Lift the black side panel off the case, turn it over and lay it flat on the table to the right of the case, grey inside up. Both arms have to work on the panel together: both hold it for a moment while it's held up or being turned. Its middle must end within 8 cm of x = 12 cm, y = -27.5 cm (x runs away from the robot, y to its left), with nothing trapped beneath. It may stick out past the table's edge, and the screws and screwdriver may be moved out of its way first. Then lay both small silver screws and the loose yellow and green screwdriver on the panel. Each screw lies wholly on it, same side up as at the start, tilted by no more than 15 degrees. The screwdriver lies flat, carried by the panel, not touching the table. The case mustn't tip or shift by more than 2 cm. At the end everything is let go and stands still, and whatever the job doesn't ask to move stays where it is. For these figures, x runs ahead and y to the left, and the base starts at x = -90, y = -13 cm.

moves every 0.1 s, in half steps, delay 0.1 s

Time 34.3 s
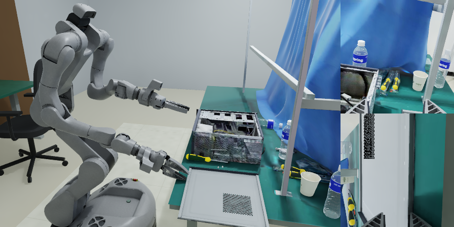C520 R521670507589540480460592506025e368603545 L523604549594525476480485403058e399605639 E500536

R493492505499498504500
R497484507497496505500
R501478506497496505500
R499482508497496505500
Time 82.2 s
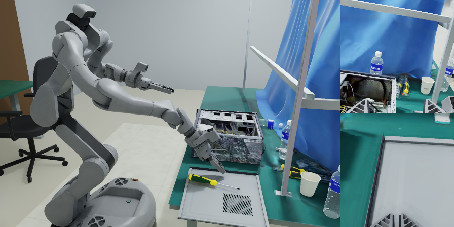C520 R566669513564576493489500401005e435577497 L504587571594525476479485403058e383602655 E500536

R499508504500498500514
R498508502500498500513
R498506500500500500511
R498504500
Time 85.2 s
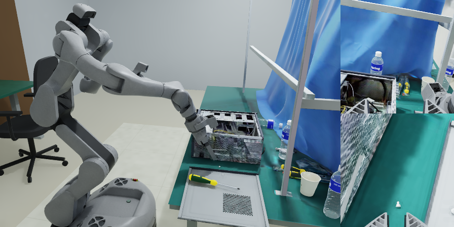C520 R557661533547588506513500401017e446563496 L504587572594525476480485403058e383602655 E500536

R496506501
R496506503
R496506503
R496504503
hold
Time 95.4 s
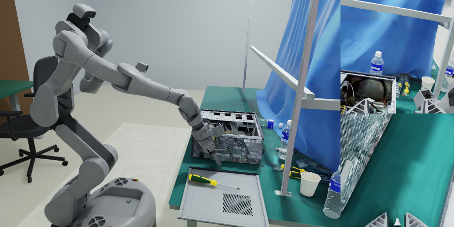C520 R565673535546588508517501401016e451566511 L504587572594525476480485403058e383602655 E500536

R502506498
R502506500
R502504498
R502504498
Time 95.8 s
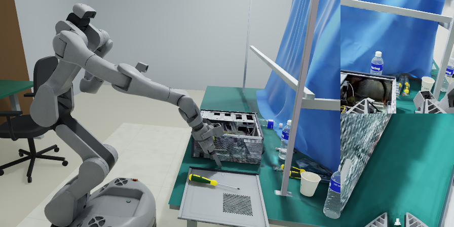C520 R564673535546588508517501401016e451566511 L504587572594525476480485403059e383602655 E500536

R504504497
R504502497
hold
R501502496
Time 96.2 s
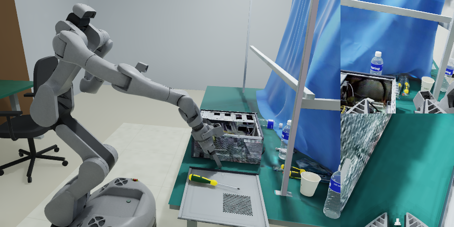C520 R565673535546588509517501401016e451566511 L504587571594525476479485403059e383602655 E500536

R501502496
R501502496
R501502496
R502502498
R502502498
R501502496
R501502496
R502502498
hold
R504502497
R505502495
R500500500
R500500500
hold
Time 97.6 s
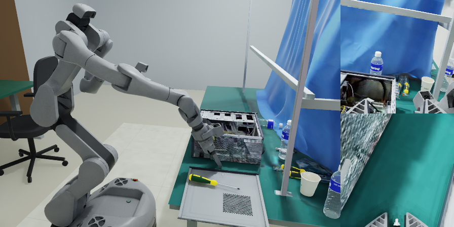C520 R565673535547588508518500402016e451566511 L504587571594525476479485403059e383602655 E500536

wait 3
R502500500
R504498499
hold
R503500504
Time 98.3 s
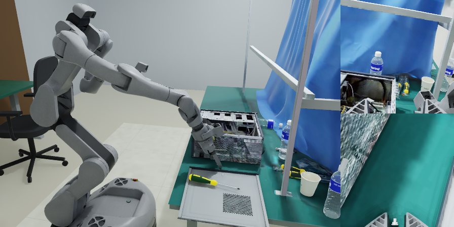C520 R565673534547588508517500401016e451566511 L504587571594525476479485403059e383602655 E500536

R503502504
R503502504
hold
hold
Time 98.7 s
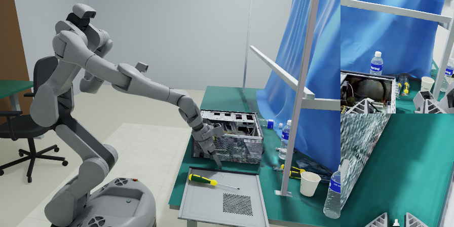C520 R565673534547588508517500401016e451566512 L504587571594525476479485403059e383602655 E500536

R502500500500500500483
R502500500500500500483
hold
R502502500500500500496
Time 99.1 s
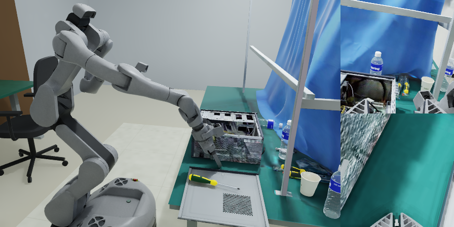C520 R565673534547588508517500401005e451566512 L504587571594525476479485403059e383602655 E500536

hold
hold
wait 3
R498488500
R496478499
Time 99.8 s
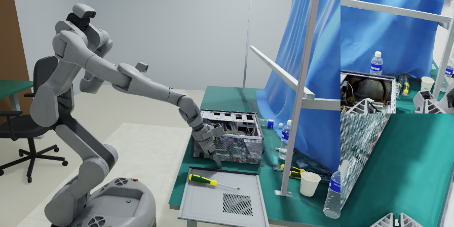C520 R565673535547588508517500402005e451566511 L504587571594525476479485403059e383602655 E500536

R495470497
R495468497
R495468497
R497470496
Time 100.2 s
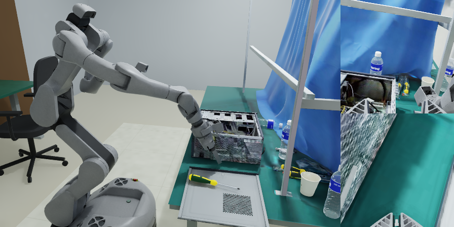C520 R564667535547588508517500402005e451564506 L504587571594525476479485403059e383602655 E500536

R495472495
R493474497
R495486497
R500494498
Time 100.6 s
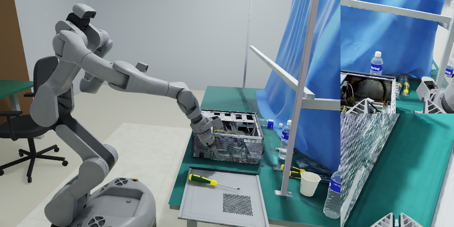C520 R563663534547588508517500402005e450562503 L504587571594525476479485403059e383602655 E500536

hold
hold
R489498494501504492496
R480498487501508484496
R468510481501508482496
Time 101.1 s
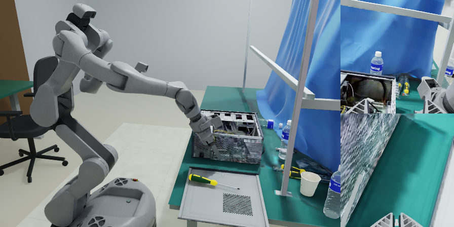C520 R563661534553585507515499401005e446564498 L504587572594525476479485403059e383602655 E500536

R466512481501510482496
R468508481501510480496
R468508481501508480496
R468508481501508480496
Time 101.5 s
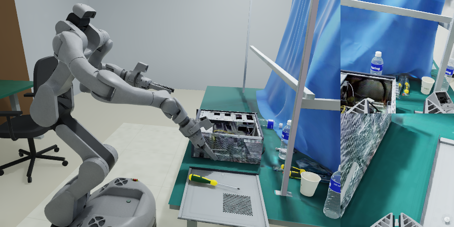C520 R557661531565576504510497401005e433569488 L504587572594525476479485403059e383602655 E500536

R468510481501510480496
R465512484501510480496
R463516484501510482496
R463514484501510482496
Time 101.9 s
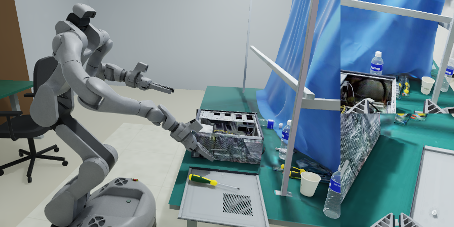C520 R553661528576564499503496400005e422574483 L504587572594525476479485403059e383602655 E500536

R463514486501508482496
R463514486501508482496
R463514484501510482496
R463514486501510482496
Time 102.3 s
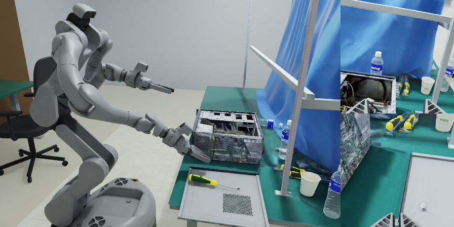C520 R548660525585552495496496400005e413579483 L504587572594525476479485403059e383602655 E500536

R465514488501508482496
R470514489499508484496
R470514489500508486496
R472514493502506487496
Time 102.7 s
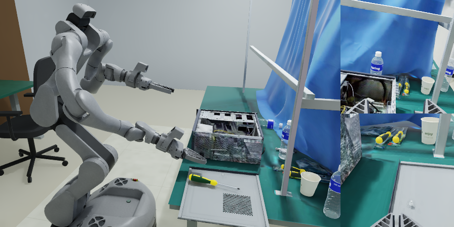C520 R543661522591540490490496401005e407584485 L504587572594525476479485403059e383602655 E500536

R481514495501504494496
R483512495501504496496
R485506494501504492496
R481508493500504490496e473524519
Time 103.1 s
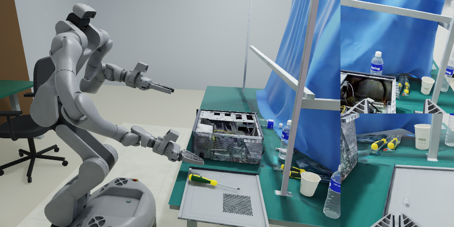C520 R541661520593534488488498401005e404587487 L504587572594525476479485403059e383602655 E500536

R481510495501504492496e471526521
R479512496501504494496
R482510499501502494496
R489504494501504494496
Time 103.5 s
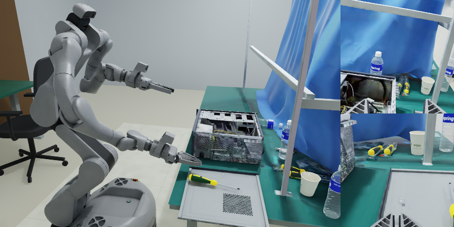C520 R538662520595529486486498401005e400590490 L504587572594525476479485403059e383602655 E500536

R493504493
R493502495499502496496
R495500495499502494496e481516518
R493502495501504496496e479518522
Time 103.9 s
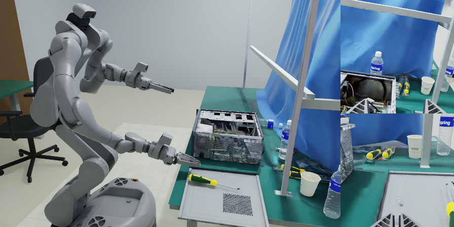C520 R538660518596524484484498401005e399592492 L504587572594525476479485403059e383602655 E500536

R484514501502502498496
R486512500
R493504497501502496496
R495502497
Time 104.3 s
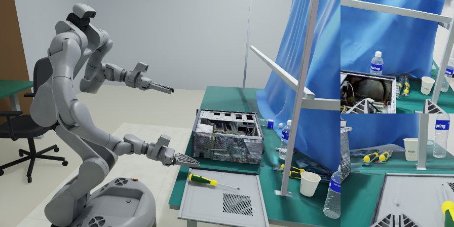C520 R536662518596523483483499401005e396594495 L504587572594525476479485403059e383602655 E500536

R493502497501502496496
R493500497499502496496e483514521
R493502497499504496496e482516523
R484516501500502498496
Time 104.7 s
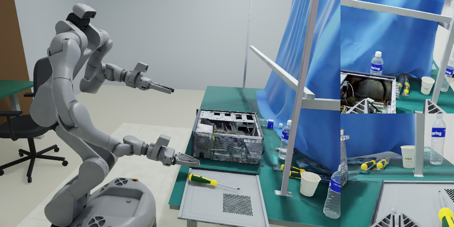C520 R535661517596519482481499402005e395596498 L504587572594525476479485403059e383602655 E500536

R488512500
R493502495501502496496
hold
Re488508512
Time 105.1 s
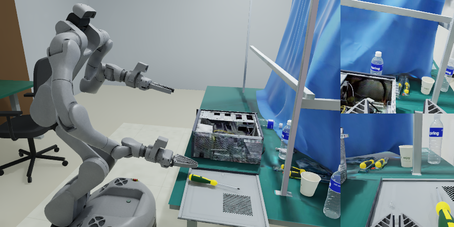C520 R534662517597518481481500402005e393597500 L504587572594525476479485403059e383602655 E500536

Re490506510
R492512503
R499504504
hold
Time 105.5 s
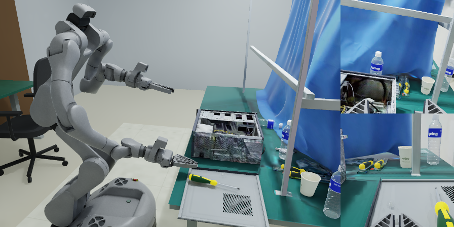C520 R534662517597517481480500402005e392598501 L504587572594525476479485403059e383602655 E500536

hold
hold
hold
R502508498
